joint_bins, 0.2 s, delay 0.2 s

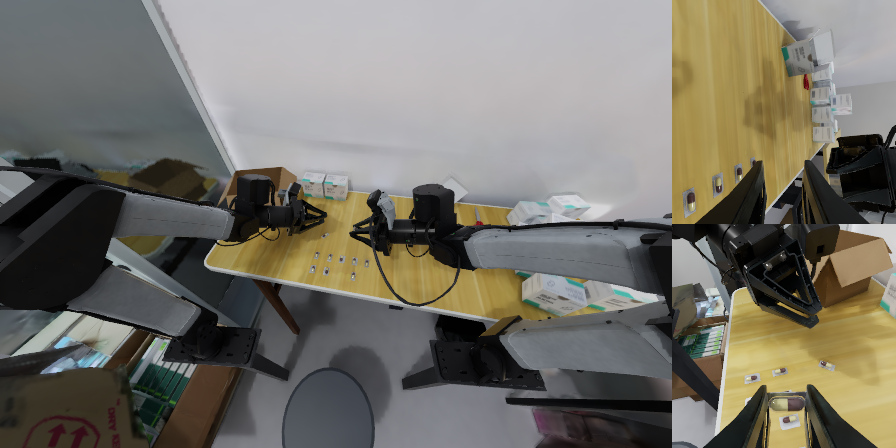R joints 32 79 30 24 -40 -10, 246 -27 146, 25 91 -32, 95 -29 -10, 25. L joints -20 86 34 23 46 -54, 304 74 129, 33 -88 -35, -10 -40 91, 26. Camera -83 -11 553, 65 7 -76, 7 -100 -4

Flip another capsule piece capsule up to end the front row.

150 156 169 59 162 112 49 117 159 178 65 96 175 71
